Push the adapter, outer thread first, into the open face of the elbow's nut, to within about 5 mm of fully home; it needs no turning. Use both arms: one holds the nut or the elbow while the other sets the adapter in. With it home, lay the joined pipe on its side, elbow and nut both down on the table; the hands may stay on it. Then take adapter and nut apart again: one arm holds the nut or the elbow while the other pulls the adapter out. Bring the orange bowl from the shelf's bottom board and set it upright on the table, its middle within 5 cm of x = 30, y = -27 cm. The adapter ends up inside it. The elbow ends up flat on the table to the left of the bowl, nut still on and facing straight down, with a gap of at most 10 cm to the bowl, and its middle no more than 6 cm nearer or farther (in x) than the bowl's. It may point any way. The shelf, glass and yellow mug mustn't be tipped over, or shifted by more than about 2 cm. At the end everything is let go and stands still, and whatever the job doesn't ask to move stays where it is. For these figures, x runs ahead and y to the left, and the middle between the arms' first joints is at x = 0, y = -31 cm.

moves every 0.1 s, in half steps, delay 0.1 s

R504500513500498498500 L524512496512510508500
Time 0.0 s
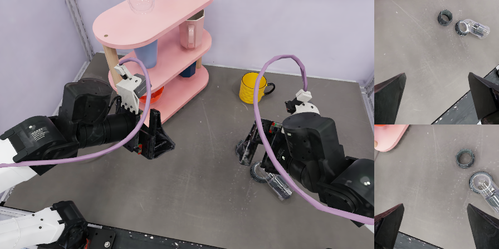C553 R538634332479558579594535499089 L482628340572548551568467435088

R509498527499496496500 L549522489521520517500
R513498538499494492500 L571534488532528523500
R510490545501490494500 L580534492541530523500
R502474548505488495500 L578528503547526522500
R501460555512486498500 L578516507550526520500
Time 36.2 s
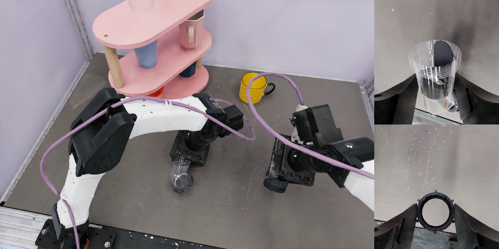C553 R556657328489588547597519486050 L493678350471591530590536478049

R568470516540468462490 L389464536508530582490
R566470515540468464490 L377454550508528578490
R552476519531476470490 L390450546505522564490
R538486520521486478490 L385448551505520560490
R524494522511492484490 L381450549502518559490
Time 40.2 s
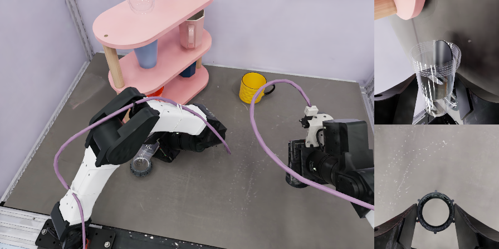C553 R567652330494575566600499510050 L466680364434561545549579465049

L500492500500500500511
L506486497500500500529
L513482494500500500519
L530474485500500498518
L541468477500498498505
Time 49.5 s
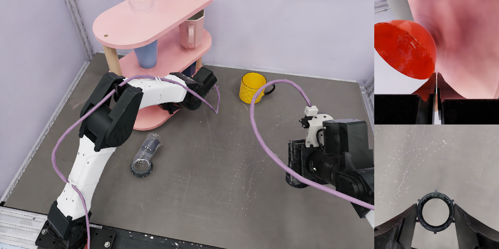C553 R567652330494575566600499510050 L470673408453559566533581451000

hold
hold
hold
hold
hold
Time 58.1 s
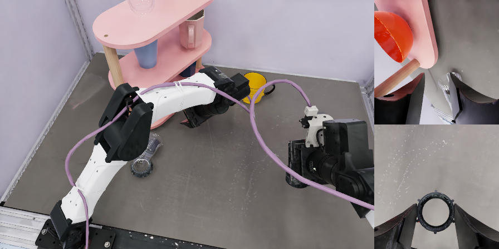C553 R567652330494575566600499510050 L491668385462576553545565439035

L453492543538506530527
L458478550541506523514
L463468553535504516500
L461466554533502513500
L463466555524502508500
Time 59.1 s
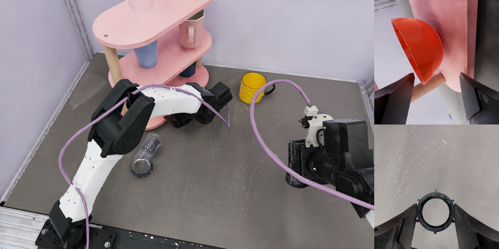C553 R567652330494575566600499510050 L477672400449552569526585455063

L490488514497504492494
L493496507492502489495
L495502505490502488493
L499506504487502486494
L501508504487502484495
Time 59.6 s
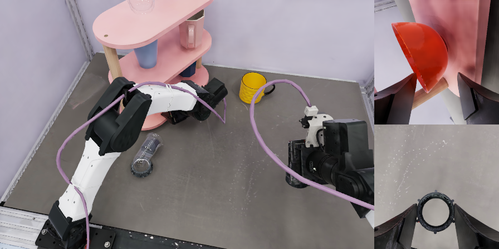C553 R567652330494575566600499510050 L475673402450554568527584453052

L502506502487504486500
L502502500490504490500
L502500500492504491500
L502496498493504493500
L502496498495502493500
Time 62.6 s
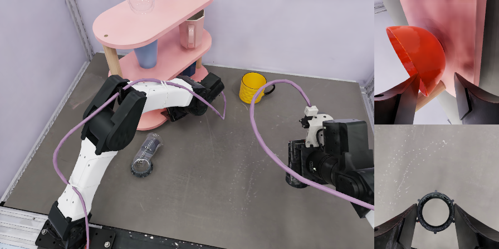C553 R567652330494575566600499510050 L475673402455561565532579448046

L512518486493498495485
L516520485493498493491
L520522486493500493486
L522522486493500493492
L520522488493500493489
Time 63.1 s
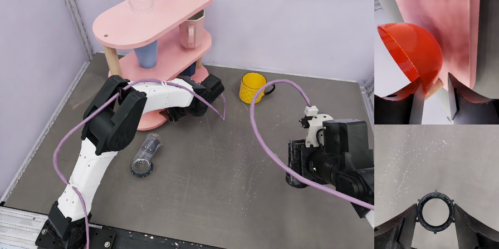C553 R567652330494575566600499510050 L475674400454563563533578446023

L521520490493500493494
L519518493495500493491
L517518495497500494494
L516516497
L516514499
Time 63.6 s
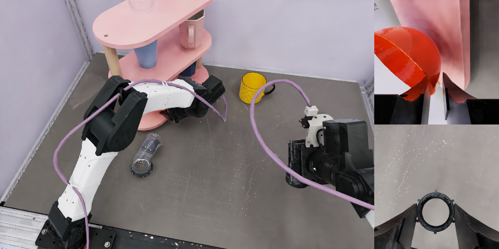C553 R567652330494575566600499510050 L475675399455564562534576445013

L516514499
L516514499
L514514500
L510512500
L504508499
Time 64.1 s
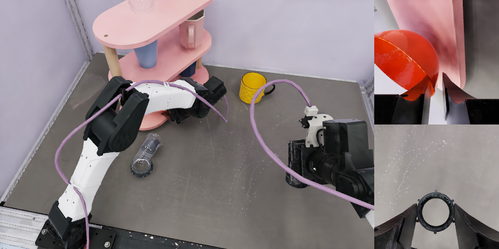C553 R567652330494575566600499510050 L477676399456565562535576445013

hold
hold
L500496502
hold
hold
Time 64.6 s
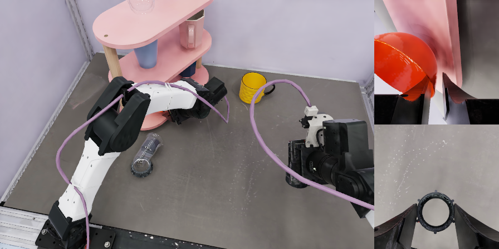C553 R567652330494575566600499510050 L477677399457566561536575444013

hold
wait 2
L498500500498500500495
L498500500500500500495
hold
hold
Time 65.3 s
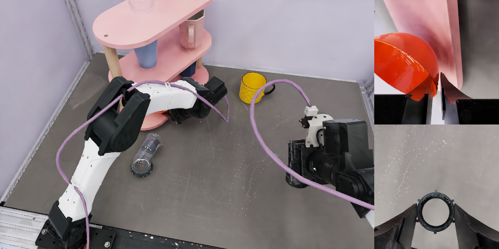C553 R567652330494575566600499510050 L477677399456566561535575444008

hold
hold
L498500500500500500492
L498500500500500500492
L498500500500500500494
L498500500500500500494
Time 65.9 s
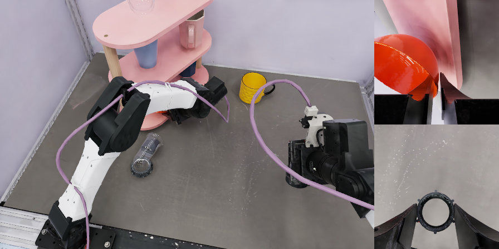C553 R567652330494575566600499510050 L477677399457566561536575444007

L500500500500500500494
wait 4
L503490495498500498494
L508480490
L519474478493500495494
L527466471490500492494
L543464458488500488494
L549468447485500486494
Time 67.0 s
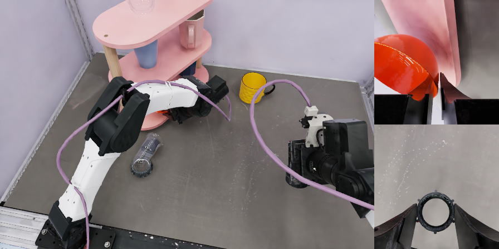C553 R567652330494575566600499510050 L480675396458570559537572441007

L550472438481498485494
L549480432479498485494
L547484431477496486494
L546490429475496486494
L546494425475496486494
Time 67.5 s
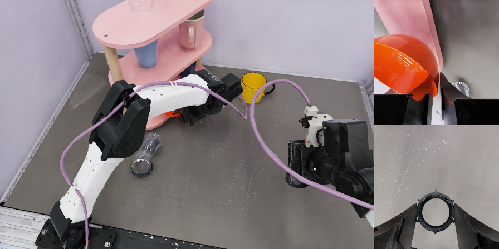C553 R567652330494575566600499510050 L491670387467578552544562435007

L545498421476498488494
L542502415474498488494
L541504411474498488494
L538508406476496488494
L536512402476496488494
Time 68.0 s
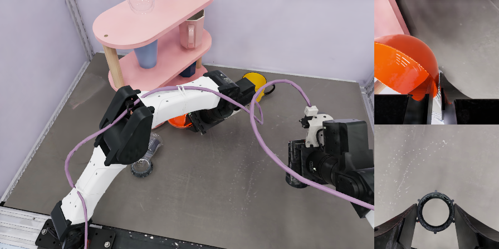C553 R567652330494575566600499510050 L499669376474586544548551429007

L533514397478496488494
L527512398478496488494
L514506418482496491494
L514494432486496488494
L515484445489494486494
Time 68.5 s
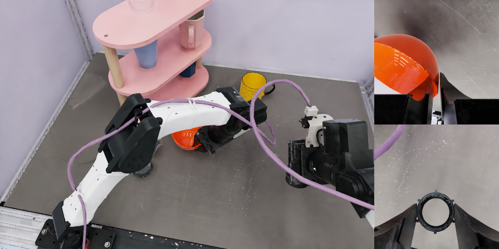C553 R567652330494575566600499510050 L506676359478592532550539423007

L513482447491496485494
L516484453493496485494
L515484461496498487494
L517486469498498486494
L512484476498498488494
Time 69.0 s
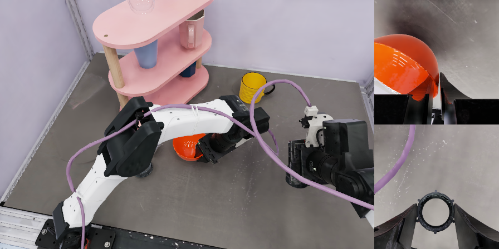C553 R567652330494575566600499510050 L507678352479594527552534422007

L509486482498498488494
L508486486500498490494
L508490488500498490494
L508496486500498490494
L508494488499498492494
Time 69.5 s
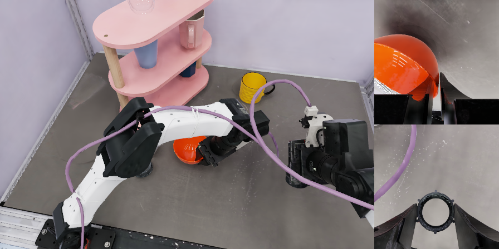C553 R567652330494575566600499510050 L507680351481594527553533422007

L508494488499498492494
L508492488499498492494
L506492489499500492494
L506492489497500492494
L506492489497500494494
L506492489
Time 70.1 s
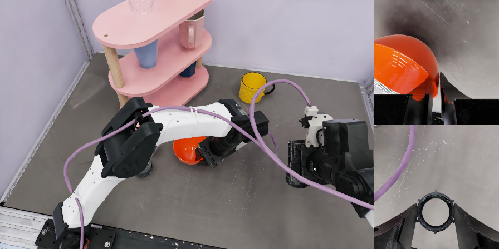C553 R567652330494575566600499510050 L507680351482594527554533422007

L506492491
L501498496500500498514
L494502503500502502510
L493500507500502502523
L492494510503502504513
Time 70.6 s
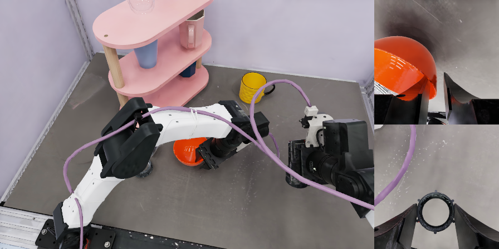C553 R567652330494575566600499510050 L508680349483595525554530422018

L494468503503502504510
L493442495
L478428488503512504500
L460418481504518501500
R474502513 L431432480504526501510
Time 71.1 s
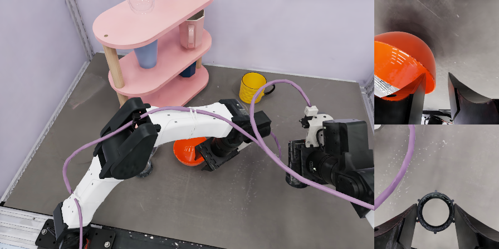C553 R567652330494575566600499510050 L508676348485595526553530421029

R446506526 L411452481503532506510
R427506537 L415476491503536506507
R423502548504506501490 L422490497503538506507
R429490555509512503490 L425496499505540503506
R431480559515514503490 L425494501505540503505
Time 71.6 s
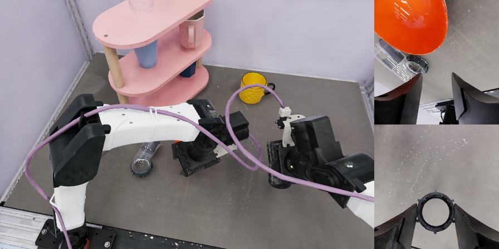C553 R554657332491580560599499515050 L490668340489595527537530412044

R426478562515514503490 L425492501504542501507
R424482562514514502490 L427490503504542499507
R425486560513514502490 L425494503504540501505
R425486558513512502490 L421494502505540503507
R423486558513512502490 L421494502505542503507
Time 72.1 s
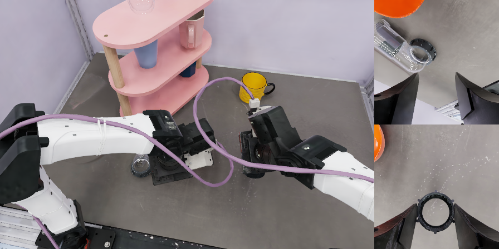C553 R540658340492579561599499514050 L476667336496596529519530406051

R425486556513512502490 L423496501503540506505
R420488555511510502490 L421496500503540506507
R422488554511510502490 L418496498503542506507
R424488552511510502490 L418498494501542508505
R422490552511510502490 L415496493501542508507
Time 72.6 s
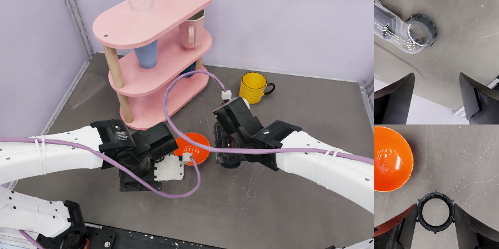C553 R525660348493578562599499513050 L460666333506595531500531405063

R424492550508510501490 L415496491500542512507
R427492547508510501490 L412502487497540517505
R449492535508508501490 L431504488495534517500
R462492527508508499490 L456508492493524517500
R470492524506508497490 L477510494493518517500
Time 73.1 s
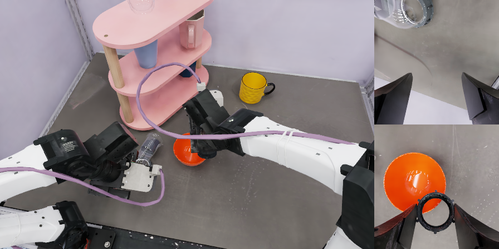C553 R510661355492577563599501512050 L446663331514593533482535408069

R466490526506508497490 L485512497493512517500
R471494519506506497490 L486510498493506516500
R482498511503506493490 L487508498494504513500
R489498508503506493490 L487508498494504513500
R488496510503506493490 L488506500496502511500
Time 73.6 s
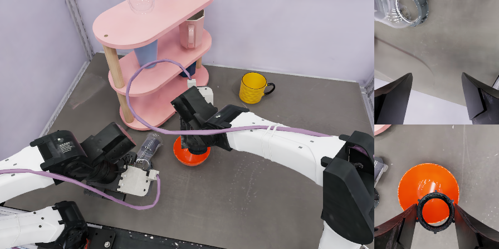C553 R503661359492576564599502511050 L445664331512594531477533408069

R490496510503504493490 L492502501497500507500
R489496508503504493490 L494498503
R491496508503504493490 L498498502
R497496505503506493490 L500496502
R500496502503506493490 L502496502
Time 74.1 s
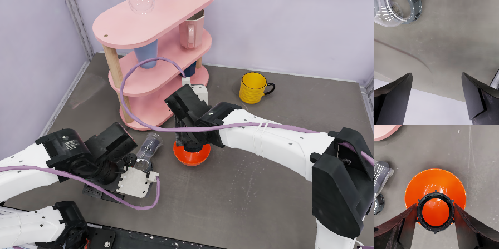C553 R500661361491576564599502511050 L444665331509595529475530408069

R504496501503506493490 L502496502
R506494501503504493490 L502496502
R504494501503504495490 L503496504
R504496501501504496490 L503496504
R504498501 L503496504
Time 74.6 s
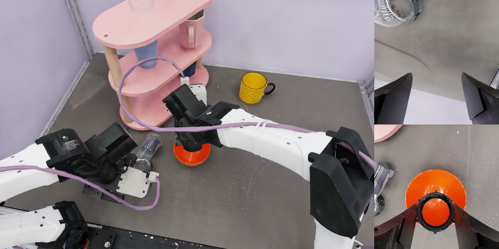C553 R501661361493576565599500510050 L444665331509595529475530408069

L502496502
L502496502
L502496502
hold
hold
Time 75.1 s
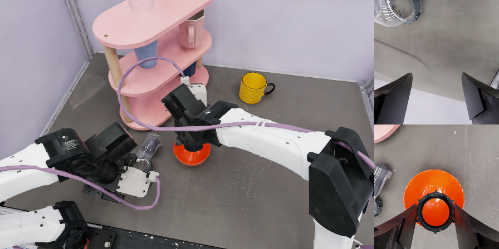C553 R501660361495576565600499509050 L444665331509595529475530408069

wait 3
R495524507
R494546513
R494546513
R494554513
R498552511
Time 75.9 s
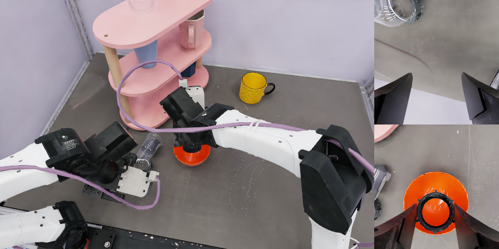C553 R500664362496576565600498509050 L444665331509595529475530408069

R500546510
R501546508
R503542508
R501536506
R503530506
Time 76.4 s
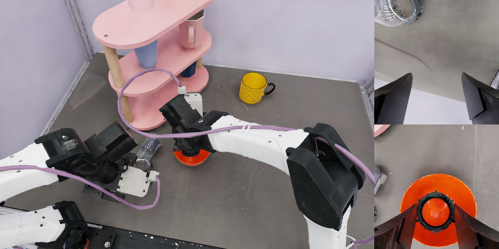C553 R499671363495576565600499509050 L444665331509595529476530408069

R505530503
R507530503
R506534501
R506536501
R508530501
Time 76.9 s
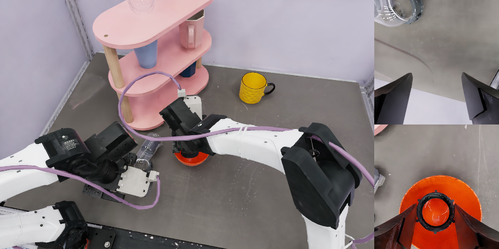C553 R498674363495576565600499509050 L444665331509595529476530408069

R508524501
R508518501
R508516501
R508516501
R510516500
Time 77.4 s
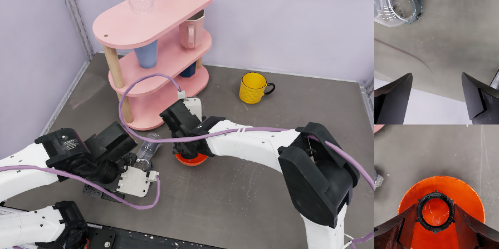C553 R498675363495575565600499509050 L444665331509595529476530408069

R508512501
R505506503
R502504502
R500504498
R499504496
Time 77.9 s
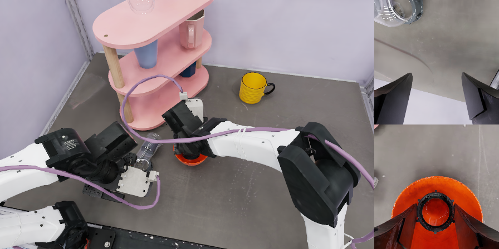C553 R500677364495575566600499508050 L444665331509595529476530408069

R499504496
R499504494
R499504494
R499504494
R499504496
R499504496
R499504496
R499502496
R499502496
R501502496
R501502496
R501502496
R502502498
R502502498
R502502498500500498514
R502502498500500498514
